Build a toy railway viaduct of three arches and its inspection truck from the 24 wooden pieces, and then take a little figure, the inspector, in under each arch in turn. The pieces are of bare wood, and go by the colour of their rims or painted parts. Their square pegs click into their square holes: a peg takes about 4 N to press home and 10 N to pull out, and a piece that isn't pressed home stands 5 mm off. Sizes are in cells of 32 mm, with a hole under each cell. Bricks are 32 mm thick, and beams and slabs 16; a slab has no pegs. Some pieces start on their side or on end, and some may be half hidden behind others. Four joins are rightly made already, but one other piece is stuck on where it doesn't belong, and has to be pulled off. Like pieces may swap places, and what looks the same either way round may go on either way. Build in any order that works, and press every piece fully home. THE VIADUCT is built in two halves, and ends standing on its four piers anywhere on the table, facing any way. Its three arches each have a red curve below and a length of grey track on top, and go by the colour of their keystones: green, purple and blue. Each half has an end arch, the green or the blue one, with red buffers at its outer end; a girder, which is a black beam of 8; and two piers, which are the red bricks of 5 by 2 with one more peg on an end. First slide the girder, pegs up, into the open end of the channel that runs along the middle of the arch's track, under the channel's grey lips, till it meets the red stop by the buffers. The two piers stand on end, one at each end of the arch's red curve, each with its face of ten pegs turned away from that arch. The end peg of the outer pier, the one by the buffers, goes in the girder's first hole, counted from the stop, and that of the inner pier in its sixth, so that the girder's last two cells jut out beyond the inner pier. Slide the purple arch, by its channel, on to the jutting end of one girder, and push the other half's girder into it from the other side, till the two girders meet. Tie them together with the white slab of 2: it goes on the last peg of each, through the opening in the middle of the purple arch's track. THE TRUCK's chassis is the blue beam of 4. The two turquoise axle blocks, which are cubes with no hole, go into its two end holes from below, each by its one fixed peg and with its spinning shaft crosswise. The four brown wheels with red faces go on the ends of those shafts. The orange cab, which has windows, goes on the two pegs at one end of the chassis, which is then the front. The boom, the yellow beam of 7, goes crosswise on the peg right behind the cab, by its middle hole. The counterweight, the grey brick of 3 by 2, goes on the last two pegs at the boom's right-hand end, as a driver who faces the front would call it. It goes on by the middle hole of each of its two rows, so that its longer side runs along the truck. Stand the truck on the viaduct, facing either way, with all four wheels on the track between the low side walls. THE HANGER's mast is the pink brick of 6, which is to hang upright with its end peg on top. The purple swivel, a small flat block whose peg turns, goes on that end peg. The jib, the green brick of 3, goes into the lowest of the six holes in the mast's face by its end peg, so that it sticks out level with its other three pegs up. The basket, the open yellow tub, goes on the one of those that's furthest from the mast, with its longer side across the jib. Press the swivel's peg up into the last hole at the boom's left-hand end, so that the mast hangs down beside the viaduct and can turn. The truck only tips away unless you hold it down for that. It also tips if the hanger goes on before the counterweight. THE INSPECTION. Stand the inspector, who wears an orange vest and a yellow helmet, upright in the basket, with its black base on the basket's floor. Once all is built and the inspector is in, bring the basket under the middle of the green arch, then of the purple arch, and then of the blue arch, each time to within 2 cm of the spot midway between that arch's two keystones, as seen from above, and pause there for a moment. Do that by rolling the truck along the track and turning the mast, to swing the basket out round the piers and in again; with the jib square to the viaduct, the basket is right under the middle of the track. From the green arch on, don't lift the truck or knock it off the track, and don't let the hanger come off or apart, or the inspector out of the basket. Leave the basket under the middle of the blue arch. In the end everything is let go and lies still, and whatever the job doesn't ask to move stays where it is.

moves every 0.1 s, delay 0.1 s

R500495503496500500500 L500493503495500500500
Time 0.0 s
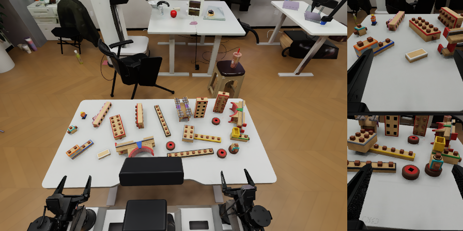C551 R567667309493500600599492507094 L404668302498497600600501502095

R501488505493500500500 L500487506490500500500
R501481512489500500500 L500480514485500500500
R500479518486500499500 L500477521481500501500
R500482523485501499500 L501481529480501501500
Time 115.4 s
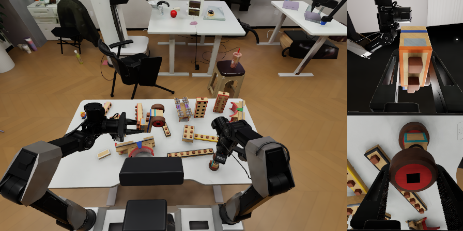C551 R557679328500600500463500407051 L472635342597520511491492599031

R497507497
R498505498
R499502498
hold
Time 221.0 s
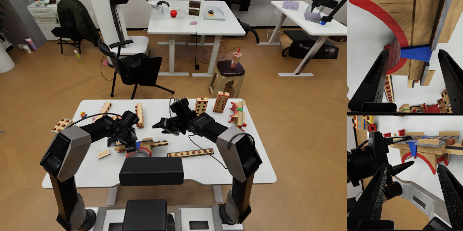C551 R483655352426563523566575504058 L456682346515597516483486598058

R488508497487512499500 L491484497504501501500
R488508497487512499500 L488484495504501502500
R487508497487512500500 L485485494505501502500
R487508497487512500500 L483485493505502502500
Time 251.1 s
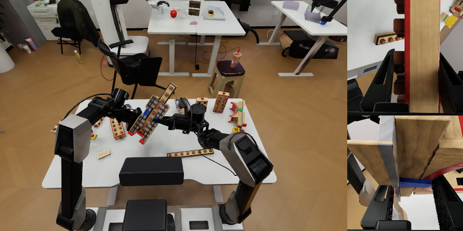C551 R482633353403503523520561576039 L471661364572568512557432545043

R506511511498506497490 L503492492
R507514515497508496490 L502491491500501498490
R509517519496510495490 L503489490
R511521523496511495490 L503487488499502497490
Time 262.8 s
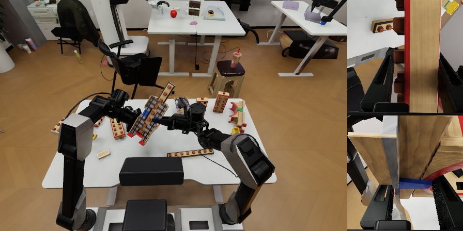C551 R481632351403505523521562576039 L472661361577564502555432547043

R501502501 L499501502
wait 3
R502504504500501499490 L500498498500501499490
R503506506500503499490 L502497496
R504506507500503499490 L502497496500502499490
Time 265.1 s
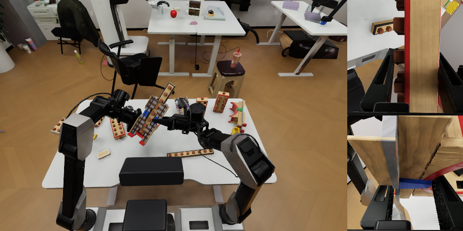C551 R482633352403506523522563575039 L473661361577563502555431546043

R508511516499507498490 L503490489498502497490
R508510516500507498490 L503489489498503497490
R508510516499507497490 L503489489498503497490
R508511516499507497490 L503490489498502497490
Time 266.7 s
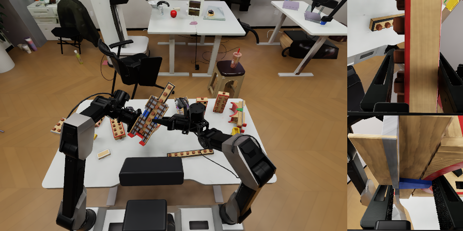C551 R482633352403507525524562574040 L473661360579561499554431548043

R516526530497514493490 L508482479495506493490
R516527529496513494490 L508481481498506494490
R516526529497513494490 L507480483501504494490
R516526529497513494490 L505480483502502496490
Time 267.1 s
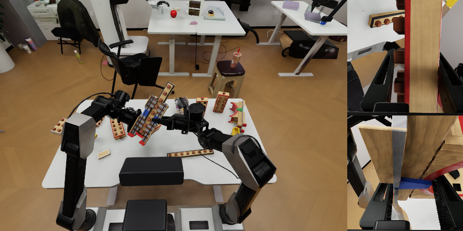C551 R482633352404507527525562574040 L473661360580560497553431549043

R516526529496512494490 L504480482500501498490
R516526529496512494490 L504481482498503498490
R516526528496513494490 L506483482496505497490
R512521522496509495490 L505487487498504497490
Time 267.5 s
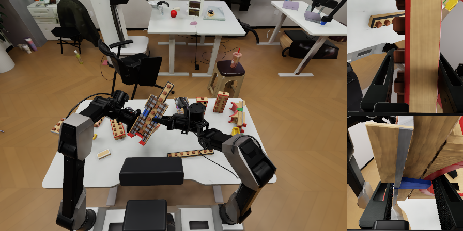C551 R482632352404507527525561575041 L473661360579561498553432551043

R509517516497506497490 L504490490500503498490
R507514512498504498490 L503491493502502498490
R505511510498502498490 L502493495502502499490
R504509508498502498490 L502493496503502499490
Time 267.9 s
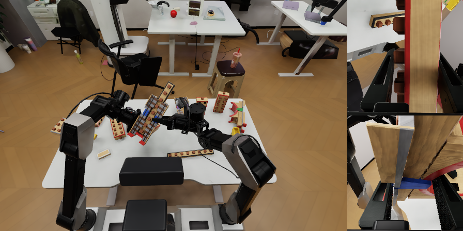C551 R482633353404507527525562575041 L472661360579561498554433551043

R503506506498502499490 L502494497503501499490
R502505504499501499490 L501495498
R501503503499500500490 L501496499502501500490
R500501501499499500490 L501497501
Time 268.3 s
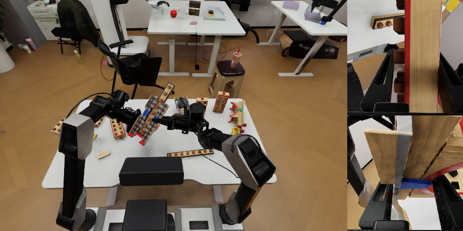C551 R482633352403507525524562575041 L472661360578562499554432550043

R499499499499499501490 L500498502502500500490
R499500498 L501499501
hold
hold
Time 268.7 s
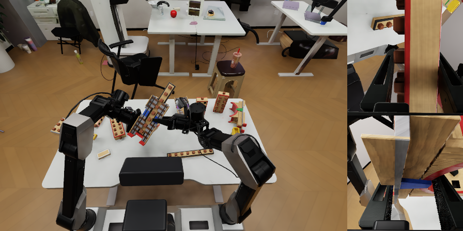C551 R482633352403507525523563574041 L472661360578563499555433549043

hold
hold
hold
hold
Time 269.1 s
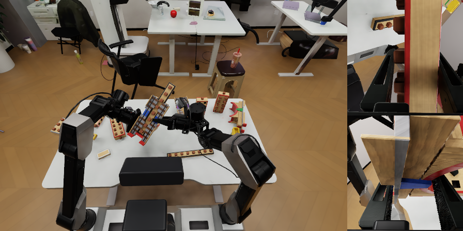C551 R482633352403507525523563574041 L472661360578563500555432549043

hold
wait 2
R500503503497500499490 L498502497495499501490
R501506506494500499490 L496504494489499502490
R500510509491499500490 L495508494486497502490
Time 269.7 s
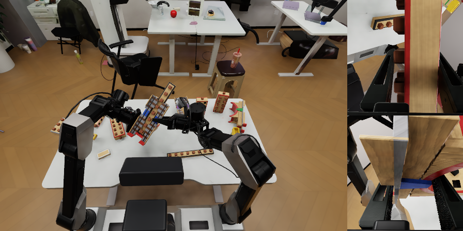C551 R482633352403507524523565573041 L472661359577563498555434551043

R499514511489497500490 L495511496486496501490
R498516511489496500490 L493512494486495501490
R498516510489496500490 L493512493486495501490
R497516509488496500490 L493511493487495501490
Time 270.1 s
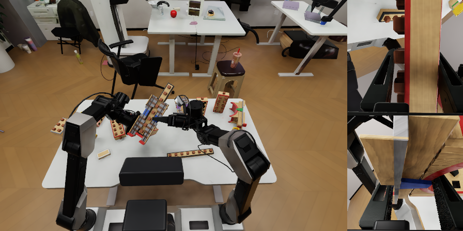C551 R481636355402509518519575563041 L470665357577564491554444563043

R498515509488497500490 L494510493487495501490
R497516509488496501490 L494510493487495501490
R497516509489496501490 L494510493487495501490
R497517508489496500490 L494510493487495501490
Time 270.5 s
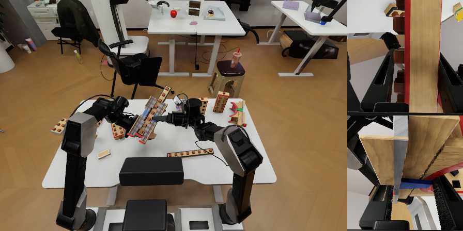C551 R480640357401511511515585550041 L469669354577563486550456575043

R497516508489496500490 L494509493487495501490
R497517507489496501490 L494509493487495501490
R496517507488496501490 L494509492486496501490
R496517506489496501490 L494509492486496501490
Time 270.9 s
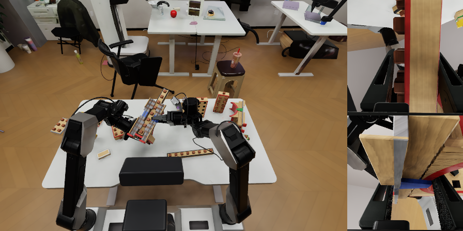C551 R478645359401510504511592537041 L467672351577561481546469583043

R496517506489496501490 L495508492486495501490
R496517505489496501490 L495508491486495501490
R496517505489496501490 L495507491487495501490
R495517504489495501490 L495507492487495501490
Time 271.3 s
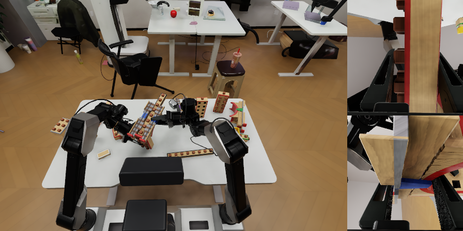C551 R477650361400509497508597522041 L466676348577558475541484590043

R495517504489495501490 L495506492487495501490
R496515503491496501490 L495505493489496501490
R497513502493497500490 L496504494490497500490
R498512501496498500490 L497506496493498500490
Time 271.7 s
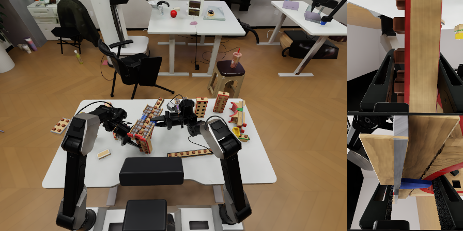C551 R475655362401507490506599508041 L465678345578555471537497593043

R499512501 L498507498496498500490
R500510500 L498506499
R500508500 L498506499
R501507500 L498507499
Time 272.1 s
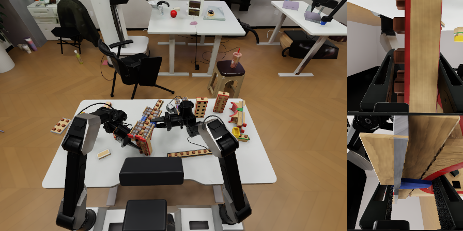C551 R475657362401506489506600506041 L465680345579554470535500594043

R501505500 L498505499
R501504500 L498505499498500501490
R501503500502500500490 L498505500
R501503500 L498505500
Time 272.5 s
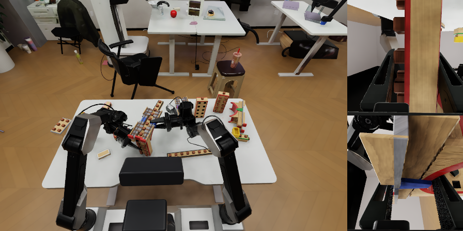C551 R475659362401507489506600506041 L465681345579554470535500594043

L498504499
L498503499
L498502499
L498502499
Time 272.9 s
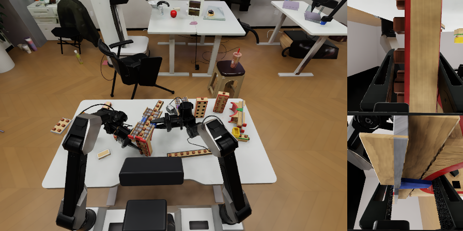C551 R475659362401507489506600506041 L465682345578554470536500593043

L498502499
L498502499
L498501499
L498501500
hold
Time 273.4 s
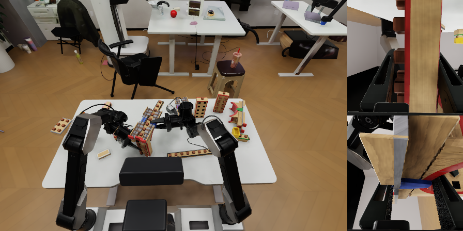C551 R475659362401507489506600507041 L465682345578554470536501593043

hold
hold
L499501499499500501521
L499501500499500501521
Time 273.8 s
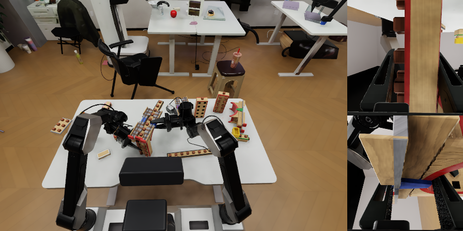C551 R475659362401507489506600507041 L465682345578554469536501593044

L499501501500500501518
R498500499 L500503503
R498500498 L500503502
R498500498 L500502502
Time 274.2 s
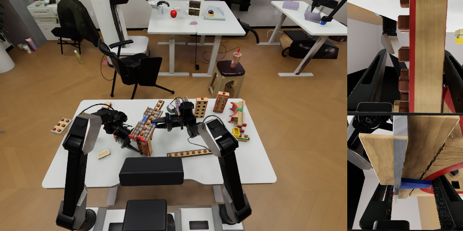C551 R475659363401507489506600507041 L464682344578554469536502593063

R498500499
L494497503
L487491506
L479485510
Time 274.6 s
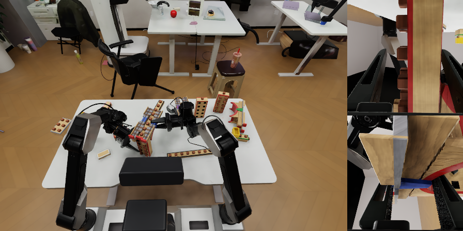C551 R475659363401507489506600507041 L463681345578554469536501593063

L474483512
L474476505500498501460
L477469496502498503460
L481460481505499507460
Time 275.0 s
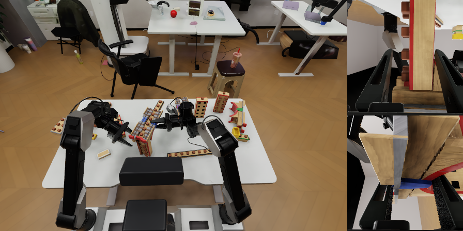C551 R475659363401507489506600507041 L453674347578555470535502594039

L484454471508498510477
L489454470508495512491
L492457476508492514500
L499462488508490513500
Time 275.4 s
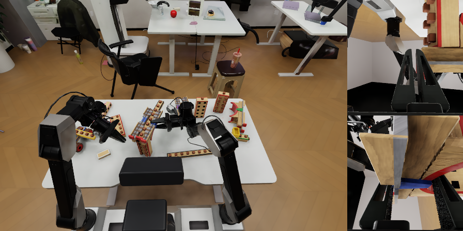C551 R475659363401507489506600507041 L447657337569570479529500596004

L504465497508488511500
L511466498506486509500
L517465496505485507500
L524475497502486506500
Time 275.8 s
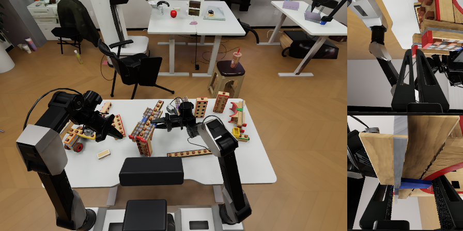C551 R475659363401507489506600507041 L449644336558581496508499600004

L528486500499486506500
L529503510498490504500
L528513517499495502500
L523517518498496502500
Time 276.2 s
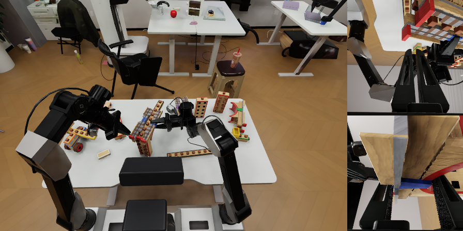C551 R475659363401507489506600507041 L459640338552585506489500599004

L518513514499497502500
L514511511500498501500
L511510509
L508510506500499500500
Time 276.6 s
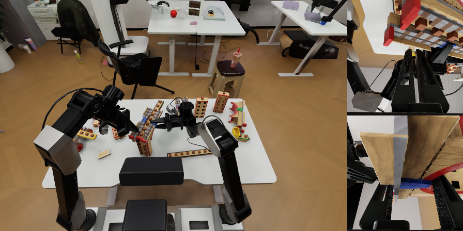C551 R475659363401507489506600507041 L465645344550586507484501599004

L507510505
L506509503500499501500
L504505502
L502505500
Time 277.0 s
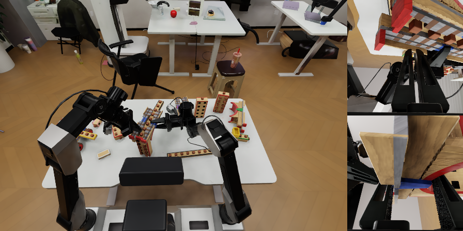C551 R475659363401507489506600507041 L467648346550586509482501598004

L501507500
L501509499
L500507498
L500503498
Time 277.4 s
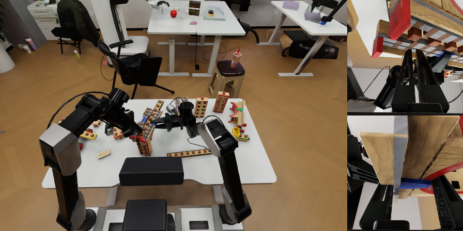C551 R475659363401507489506600507041 L467651346550586508482501598004

hold
hold
hold
L502505501
L503509502
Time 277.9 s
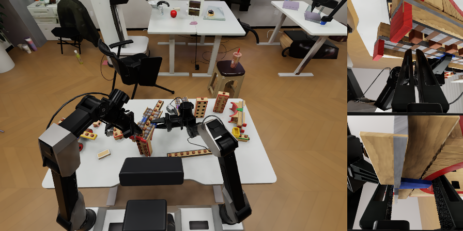C551 R475659363401507489506600507041 L467652346550586508482501598004

L499513499498500502500
L495514496497500504500
R500501500 L494515495496500505500
L493517495495499506500
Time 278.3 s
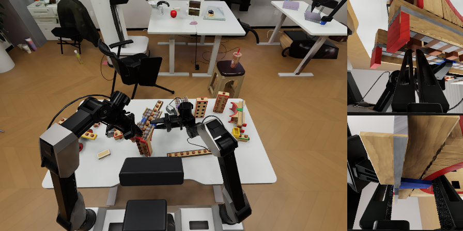C551 R474660362401507489506600507041 L467654346549587508482501598004

R502501501 L492521495493499507500
R502501501 L490526493492499509500
L490525493492499509500
L490524493492499508500
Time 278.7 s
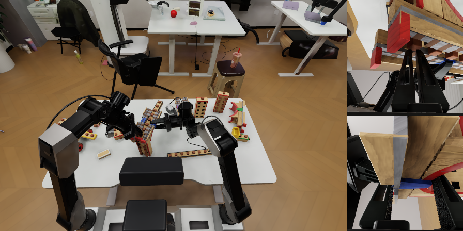C551 R474660362401507488506600507041 L467654346548587509482500598004

L494516496494499505500
L498510498496500502500
L500506499497500501500
L502502500498500500500
